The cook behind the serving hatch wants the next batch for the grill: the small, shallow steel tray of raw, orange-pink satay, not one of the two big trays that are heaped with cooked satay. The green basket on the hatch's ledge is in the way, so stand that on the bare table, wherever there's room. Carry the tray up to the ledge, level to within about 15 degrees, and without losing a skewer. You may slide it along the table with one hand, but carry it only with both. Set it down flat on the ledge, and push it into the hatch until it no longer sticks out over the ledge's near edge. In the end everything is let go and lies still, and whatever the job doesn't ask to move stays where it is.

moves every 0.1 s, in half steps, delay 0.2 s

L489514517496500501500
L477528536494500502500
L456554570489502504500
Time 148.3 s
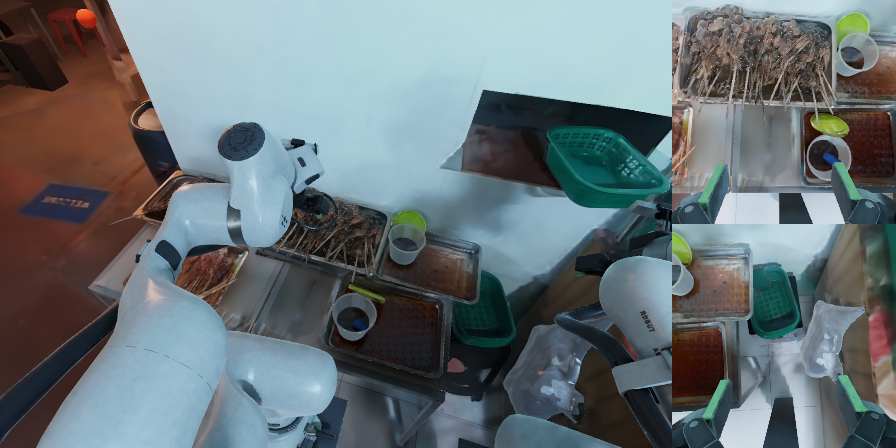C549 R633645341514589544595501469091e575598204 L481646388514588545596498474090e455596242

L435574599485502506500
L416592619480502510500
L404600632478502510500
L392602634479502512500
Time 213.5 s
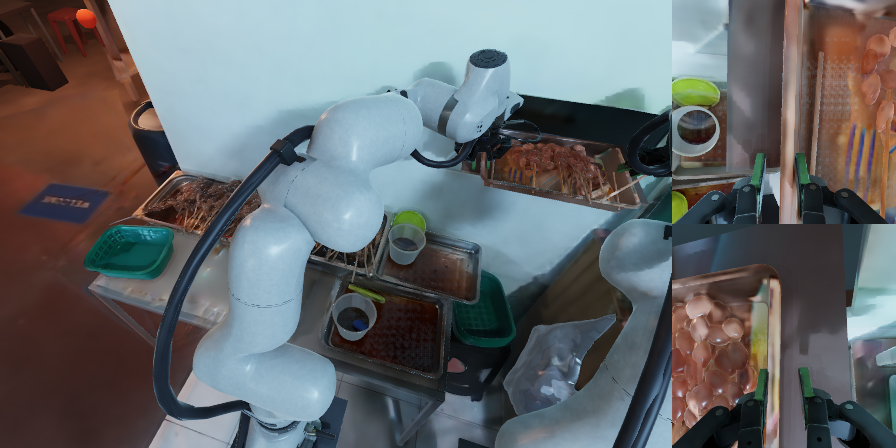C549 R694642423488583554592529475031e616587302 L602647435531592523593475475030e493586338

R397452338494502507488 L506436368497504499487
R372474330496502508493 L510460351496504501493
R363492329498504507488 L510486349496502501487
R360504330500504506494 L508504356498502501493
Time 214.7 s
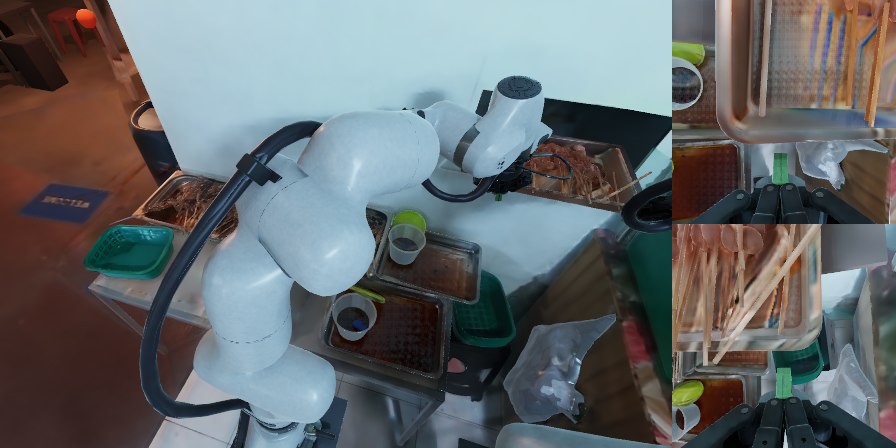C549 R669646383488584552592530474000e603572259 L604650404529593522594476474000e489577321

R508494550 L528480545
R517492562 L536480555500504496500
R522492577 L542480567500504496500
R528492586 L545480575499504496500
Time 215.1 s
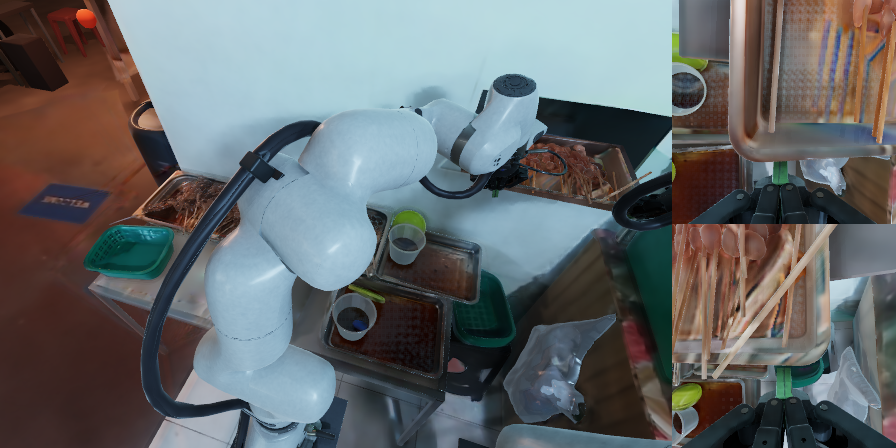C549 R670647389488584552592529474000e604573265 L605650411530593523594476475000e490579325

R531490593 L547478581
R532488597 L548478582
R529486596 L548476582
R529484594 L547476581497506499500
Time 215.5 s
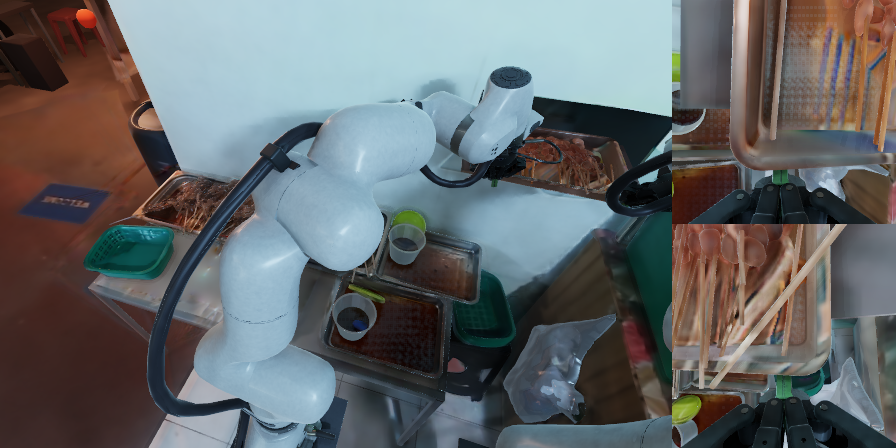C549 R673648400489584553592529473000e606574275 L608650421530592523594476475000e494584333

R526482582 L544474571497506499500
R522482571 L540474562497506499500
R516480548 L532474539499506498500
R510480526 L525472521499508498500
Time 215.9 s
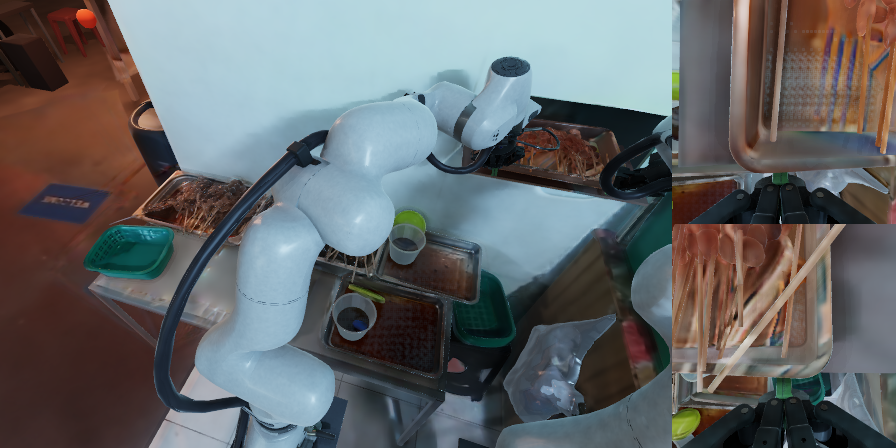C549 R677648412489584553592529474000e608577286 L612651432530593523594476476000e498590341

R500474487499500503514 L511468483499508498514
R489468455501500504510 L497462452499508498509
R481460426501500504524 L485454425499506498525
R471456400500500504515 L472448402497506499516
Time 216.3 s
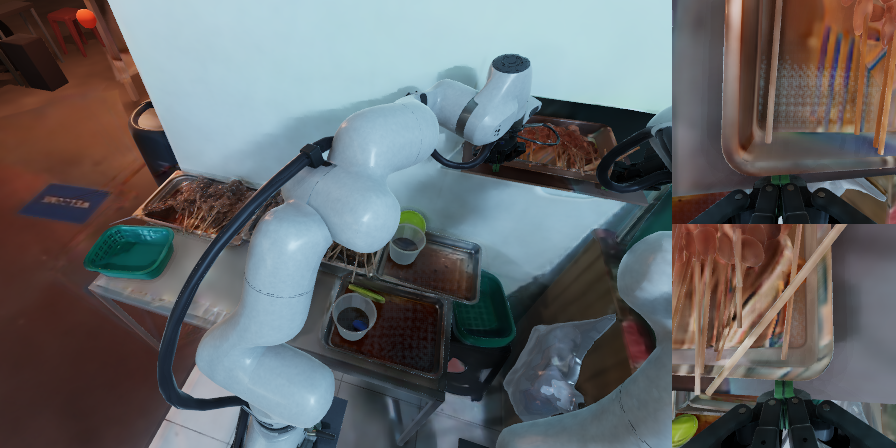C549 R678649415489584553592528474013e608578289 L614651435531592523594475476012e500592343

R466454387500498504533 L463444394499504498534
R464456381500500504522 L454444395499504498524
R463460384498500505536 L449446399499502498533
R464466386498500505529 L450452401499502498523
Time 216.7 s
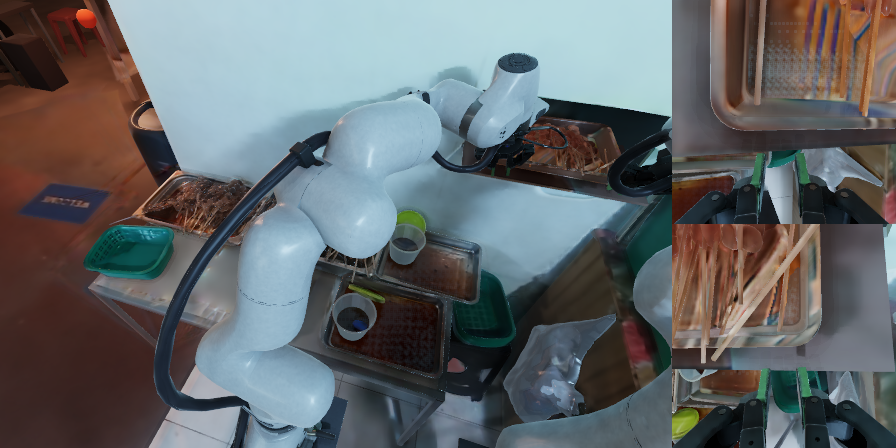C549 R677644405489584554592529474034e607576281 L612647424531593522593475474040e497587337

R467472399498502505529 L455458414501502497524
R468478409496502506519 L463464424501504497514
R472486431496502506508 L473472444501504497509
R475492450496502506500 L483476459
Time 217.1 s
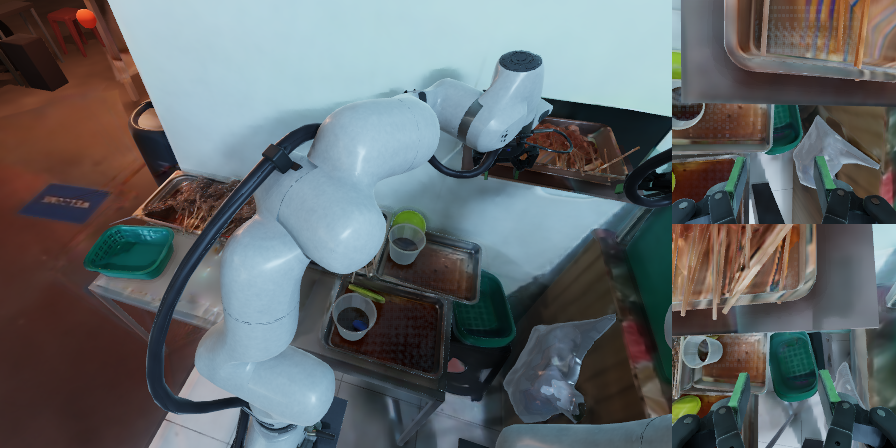C549 R675639394489583554593528476073e605573270 L607643415530593522594476475069e492581328

R480496463493502505500 L491480469500506496500
R482498470493504505500 L497482475500506496500
R486498473493504505500 L500480477500506496500
R484496474495504504500 L500478478500506496500
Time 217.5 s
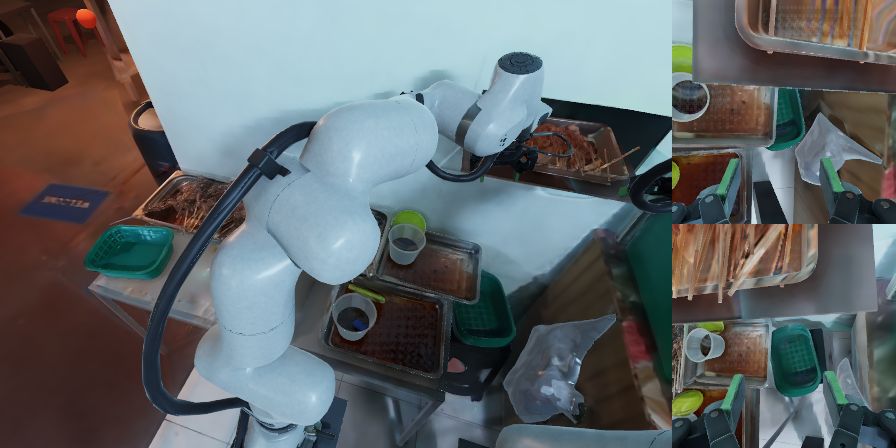C549 R674639391488583555593529476072e604573265 L605642412529593523594476476073e490579324

R485494478497502503500 L499478481500506496500
R487494483 L497484486
R490496491 L495492493
R495500498
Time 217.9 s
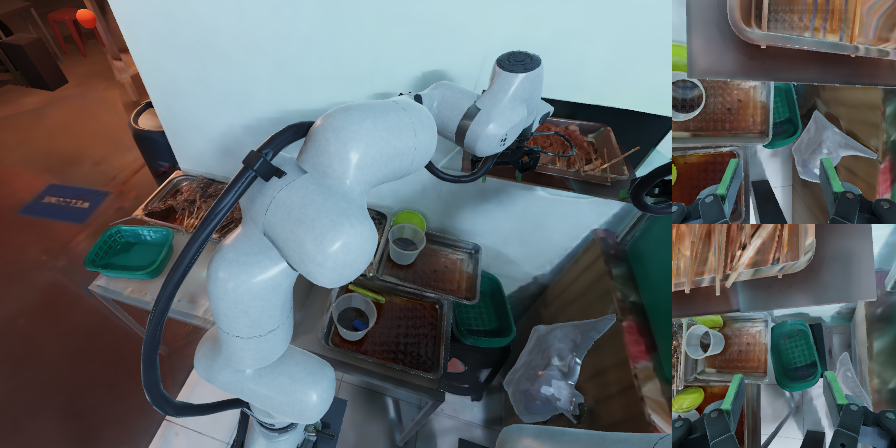C549 R673638388488584553592529474072e604572263 L605640410532592522593474473073e489578322

hold
R502504506 L503504503
R504502505 L505502502
R506502504 L505502502
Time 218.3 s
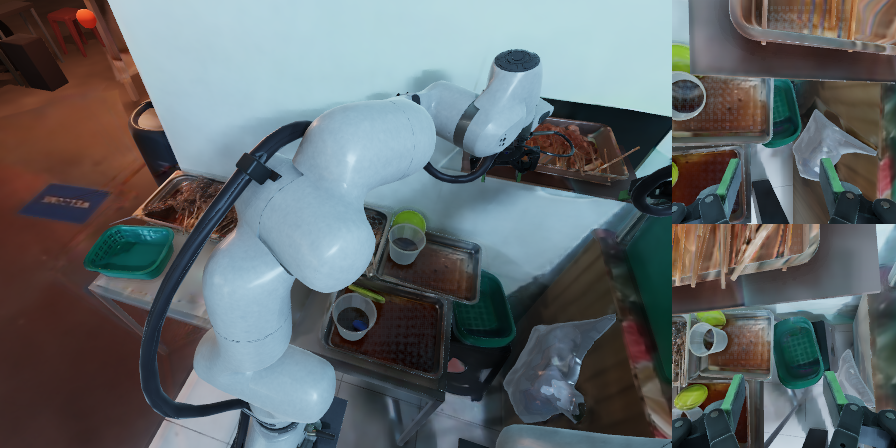C549 R672638387487584553592530474072e604572261 L604640409532592522593474473073e489577321

R508500504 L505500502
R508500504 L505500502
R508500504 L505500502
R506500504 L505500502
R506500504 L505500502
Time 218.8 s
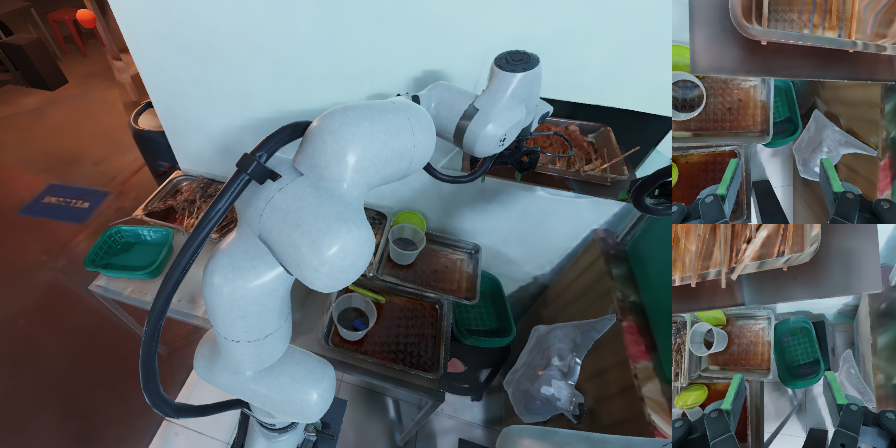C549 R672638387487584553592530474072e604572262 L604640409532592522593474473073e489577321

R504500505 L505500502
R504498505 L505500502
R504498505 L505500502
R504498505 L505500502
R503498503 L504498500
R503498503
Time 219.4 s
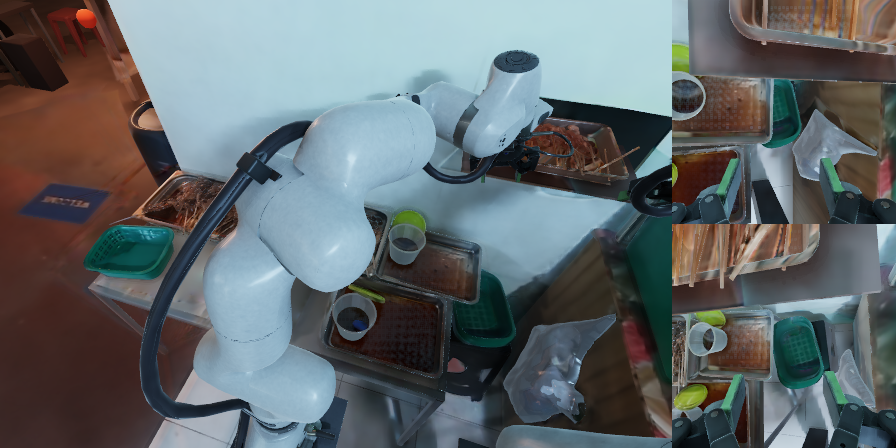C549 R672638388487584553592530474072e604572262 L604640409532592522593474473073e489577321

hold
hold
hold
hold
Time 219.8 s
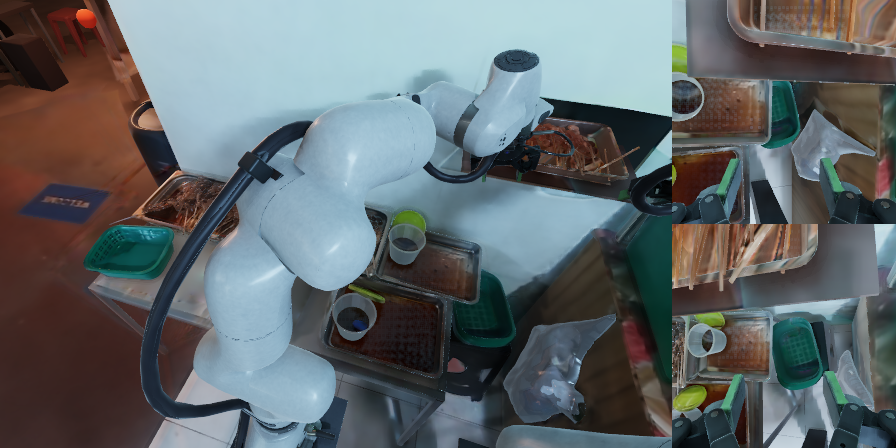C549 R672638388488584553592530474072e604572262 L605640410533592522593474473073e489578322

hold
hold
hold
hold
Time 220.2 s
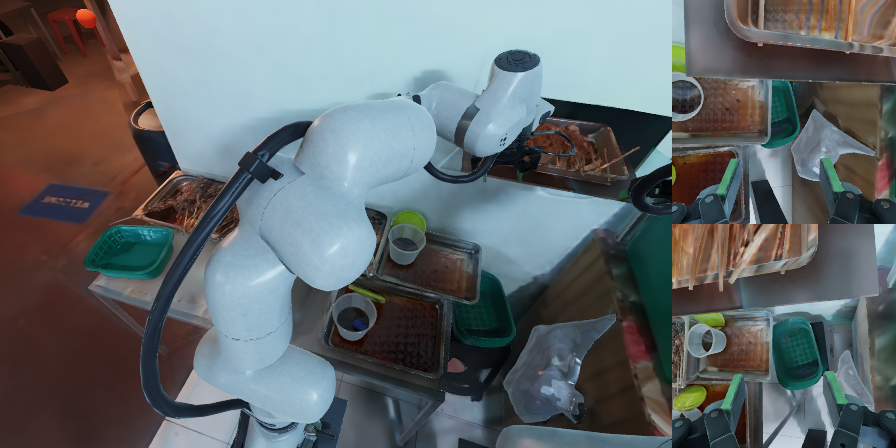C549 R672638388488584553592530474072e604572262 L605640409533592522592474472073e489578322

hold
hold
hold
hold
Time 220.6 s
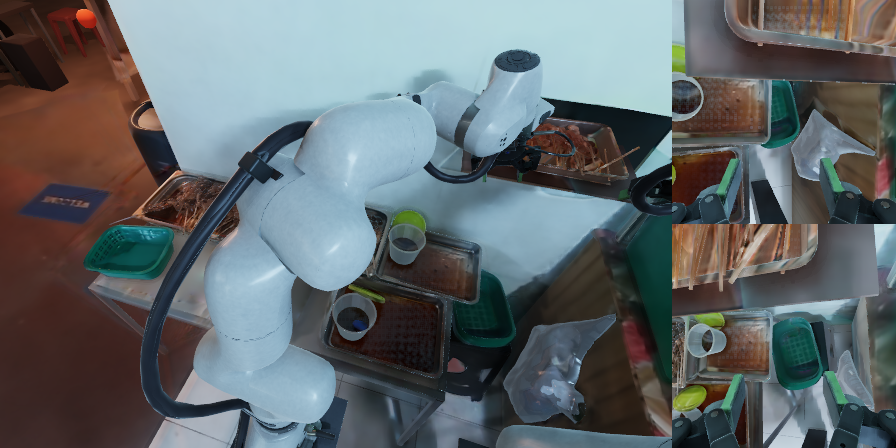C549 R672638388488584553592530474072e604572262 L605640409533592522592474472073e489578322

hold
hold
hold
hold
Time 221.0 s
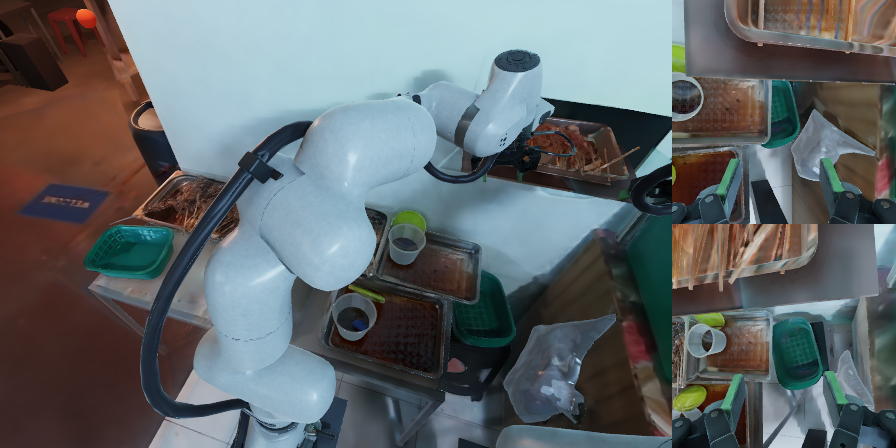C549 R672638388488584553592530474072e604572262 L605640409533592522592474472073e489578322

done
